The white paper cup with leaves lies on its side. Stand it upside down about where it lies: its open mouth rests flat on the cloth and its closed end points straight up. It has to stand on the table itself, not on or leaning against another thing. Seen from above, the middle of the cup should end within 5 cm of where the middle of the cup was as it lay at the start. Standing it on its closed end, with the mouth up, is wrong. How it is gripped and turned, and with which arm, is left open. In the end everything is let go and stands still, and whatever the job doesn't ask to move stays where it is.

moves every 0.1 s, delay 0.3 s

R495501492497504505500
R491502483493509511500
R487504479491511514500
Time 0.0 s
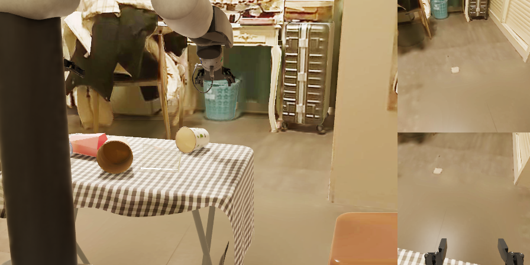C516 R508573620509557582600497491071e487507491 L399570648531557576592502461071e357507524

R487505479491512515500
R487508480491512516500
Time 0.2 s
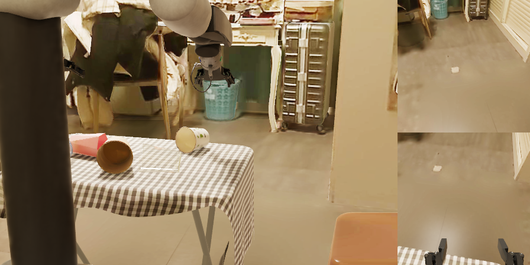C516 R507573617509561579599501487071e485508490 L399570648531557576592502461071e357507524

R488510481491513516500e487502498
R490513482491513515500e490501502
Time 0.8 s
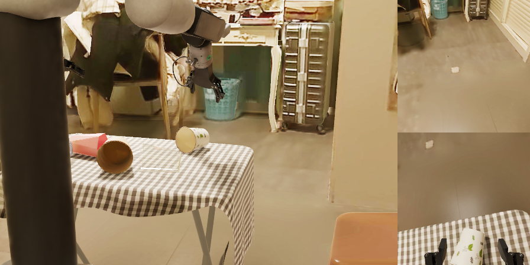C516 R500579605505579562587527459071e476509488 L399570648531557576592502461071e357507524

R496514494494508510500e506498508
R500508497496504504500
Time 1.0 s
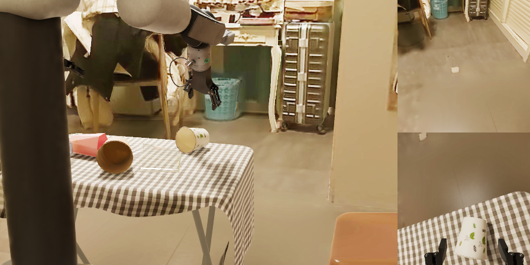C516 R498583602501583556580533450071e473509490 L399570648531557576592502461071e357507524

hold
hold
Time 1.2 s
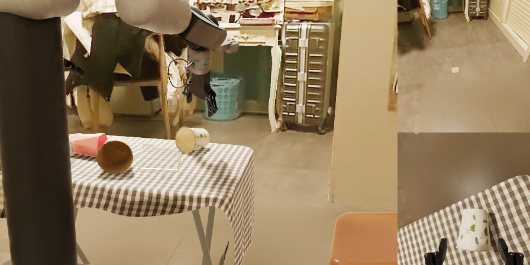C516 R497587600497585552573537443071e473509492 L399570648531557576592502461071e357507524

hold
hold
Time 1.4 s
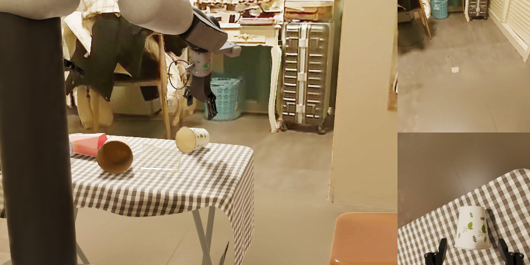C516 R497588599497587550572537441071e473509493 L399570648531557576592502461071e357507524

R504513507503501499500
R507526514505502498500
R507529511504502498500
R502525511503502499500
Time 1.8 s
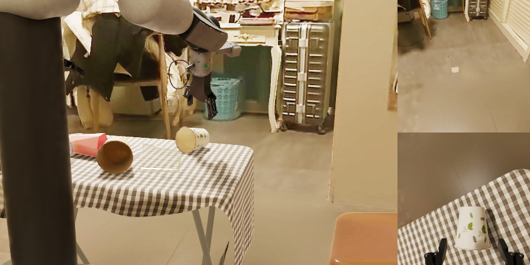C516 R497589600497586551571538441071e474508494 L399570648531557576592502461071e357507524

R499523511503501499500e513493517
R497520510e512493518
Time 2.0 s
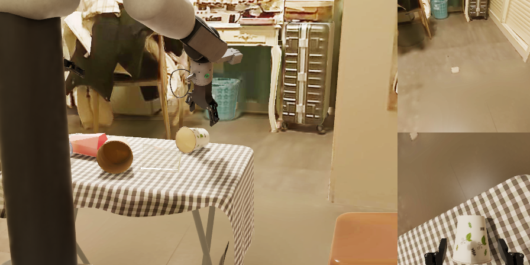C516 R499594603499584555570539441071e476508496 L399570648531557576592502461071e357507524

R500516507501500498500
R500508505
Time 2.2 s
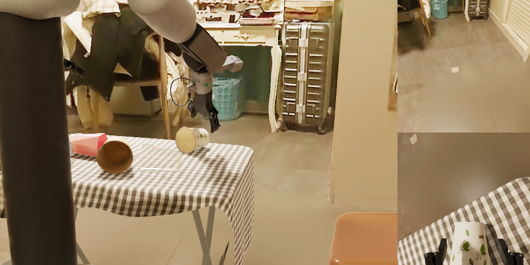C516 R499599606501582557569541441071e477507500 L399570648531557576592502461071e357507524

R496507503
R496508503
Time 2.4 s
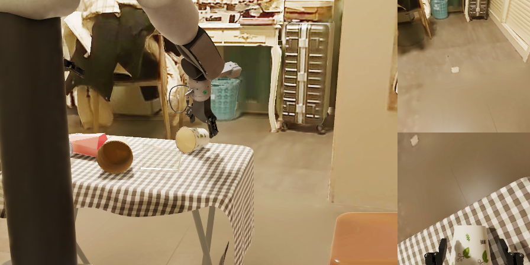C516 R498603607501582558569541441071e479505503 L399570648531557576592502461071e357507524

R496507503
R496506503
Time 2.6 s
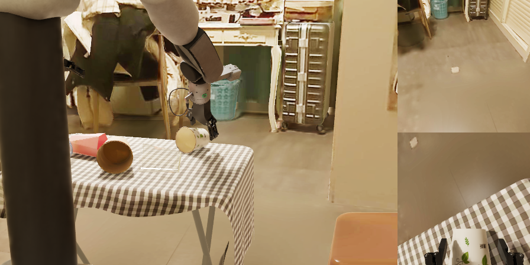C516 R498605608502581558569541441071e480504505 L399570648531557576592502461071e357507524

R496506503
R496506503
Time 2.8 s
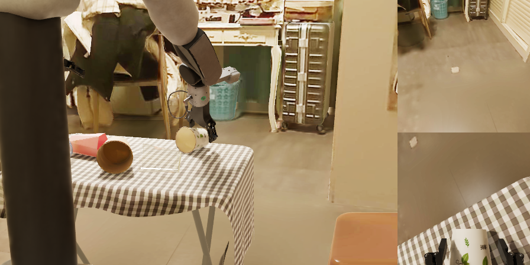C516 R498607608502581558569541441071e480503507 L399570648531557576592502461071e357507524

R497506503
R498503503
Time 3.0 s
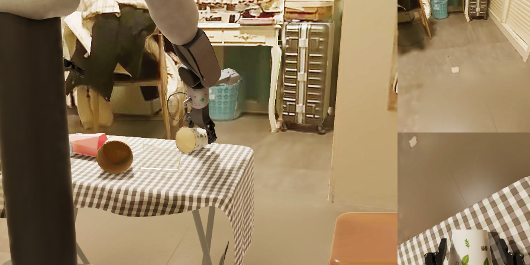C516 R497608609502581558569541441071e480502510 L399570648531557576592502461071e357507524

R499501502500499500495
R500499501501499500495
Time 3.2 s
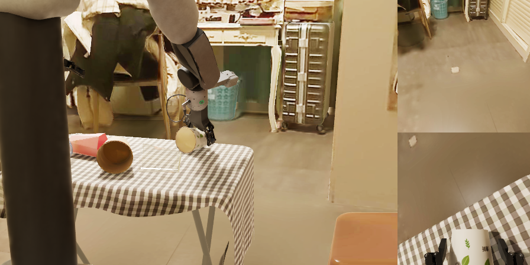C516 R497609609502581558569541441071e480501512 L399570648531557576592502461071e357507524

R500500500500500499494
R500500499500500499494
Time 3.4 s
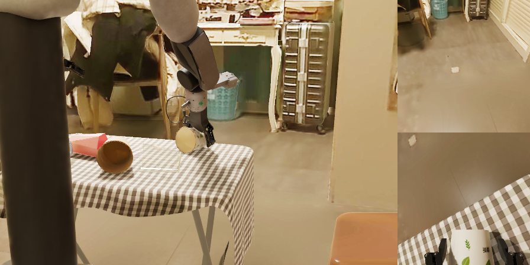C516 R496610609502581558569541441070e481500514 L399570648531557576592502461071e357507524

R499500499500499500494
R500501499500499500494
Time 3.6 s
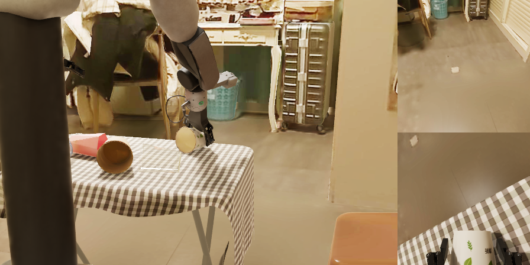C516 R496610610502581559569541441066e481500514 L399570648531557576592502461071e357507524

R501500500500500500494
R501500500500500500494
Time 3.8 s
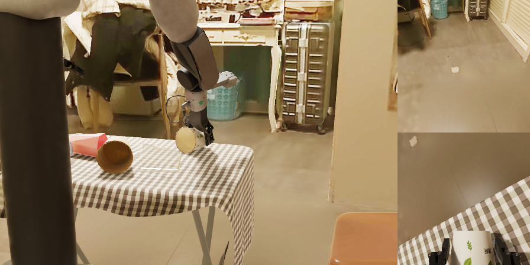C516 R496610610502581559570541441062e481500514 L399570648531557576592502461071e357507524

R501500500500500500495
R501500500500500500507
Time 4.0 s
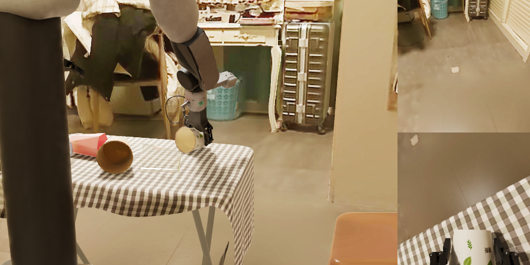C516 R496610610501581559570541442060e481500514 L399570648531557576592502461071e357507524

hold
hold
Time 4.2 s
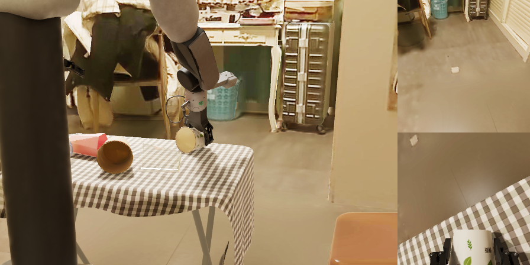C516 R496610610502581559570541441059e481500514 L399570648531557576592502461071e357507524

hold
hold
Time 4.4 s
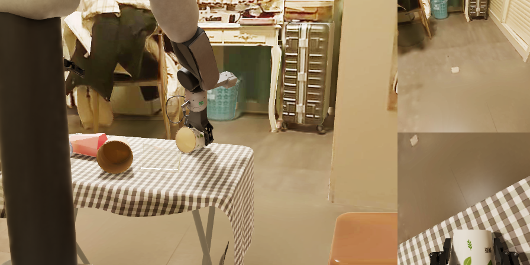C516 R496610610502581559570541441059e481500514 L399570648531557576592502461071e357507524

R500501494496507502500
R499501488491513504500
R495501486491515506500
R495502487492515507500
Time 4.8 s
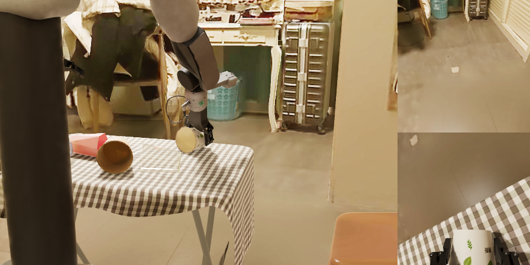C516 R497610609503582558569540440059e480500514 L399570648531557576592502461071e357507524

R496502487492516508500
R496502487492516509500
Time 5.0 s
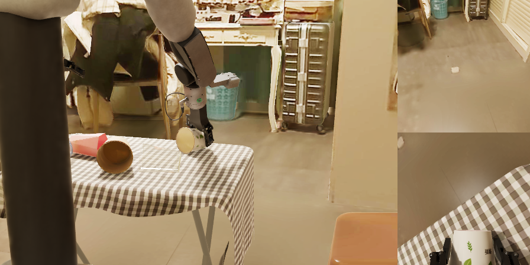C516 R497610607506586551561538430059e478501512 L399570648531557576592502461071e357507524

R495502488492515509500
R496502488493515509500
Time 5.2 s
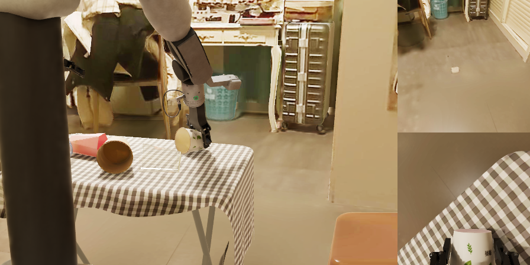C516 R497610604507589546551536422059e476502512 L399570648531557576592502461071e357507524

R495502488494516510500e502499502
R496502488494516510500e504499501
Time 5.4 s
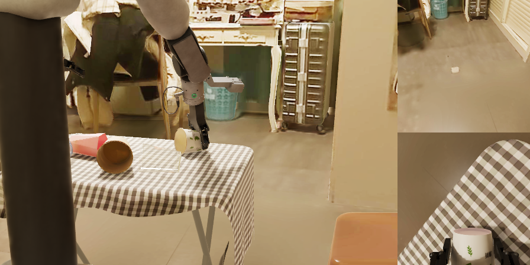C516 R496610602506592540539534415059e475501513 L399570648531557576592502461071e357507524

R499502488494514509500
R499502488495515510500
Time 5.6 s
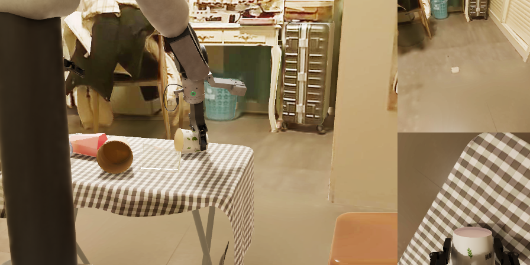C516 R496611599504594535526532409059e474501514 L399570648531557576592502461071e357507524

R498502489496516511500
R497502489497516511500
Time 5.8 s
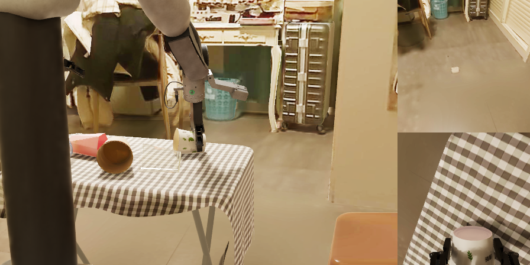C516 R495611597501595530514530406059e475500514 L399570648531557576592502461071e357507524

R496502490498515511500
R496503490499516511500
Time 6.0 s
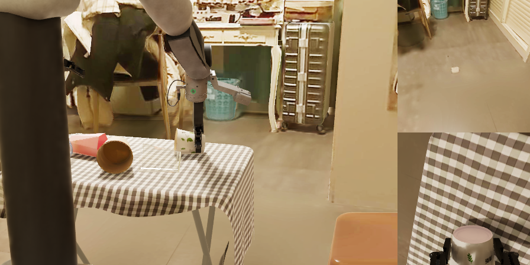C516 R495611595497596527501527404059e476500515 L399570648531557576592502461071e357507524

R496503490499516511500
R496503490499516511500
